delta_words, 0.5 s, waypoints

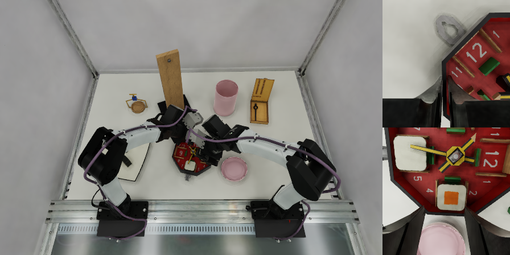R 44 886 363, -51 86 8, 21 3 98, 52. L -58 918 462, 50 82 29, 52 -2 -85, 5. Camera 970, -3 87 49, 100 3 0

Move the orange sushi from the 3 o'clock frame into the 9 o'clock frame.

R left 1 down 10 away 7 tipaway 1 cw 1 tipright 1 open 1 L right 0 tipaway 0 close 5
